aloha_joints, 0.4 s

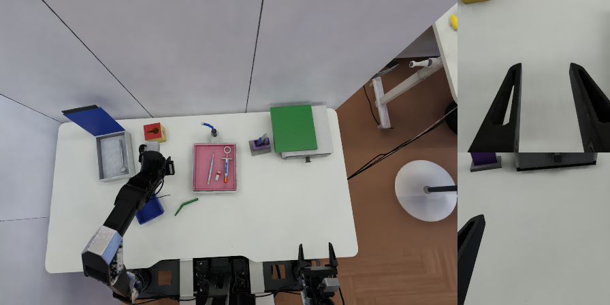R joints 1 -1 0 1 -2 5, 120 -335 110, 100 -3 -3, -3 -100 -7, 97. L joints -22 117 -97 32 12 -17, 454 182 102, 59 -5 -81, -4 -100 3, 36. Camera 286 -58 960, 20 0 -98, -5 -100 -1
[-0.388, 2.045, -1.690, 0.561, 0.203, -0.290, 0.37, 0.016, -0.009, -0.002, 0.014, -0.035, 0.095, 1.00]

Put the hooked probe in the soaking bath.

[-0.553, 2.099, -1.812, 0.640, 0.265, -0.361, 0.40, 0.016, -0.009, -0.002, 0.014, -0.035, 0.095, 1.00]
